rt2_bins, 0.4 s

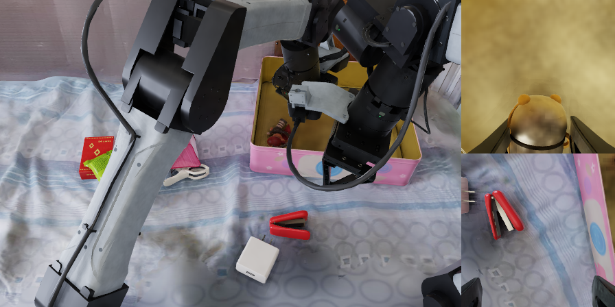R 201 -108 137, 10 21 -97, 92 -39 1, 77. L 419 -114 51, 23 -25 -94, -71 -71 1, 39. Camera -156 51 548, 67 -2 -74, -2 -100 0

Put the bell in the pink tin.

0 120 144 112 123 132 157 71 129 127 114 129 128 128 166
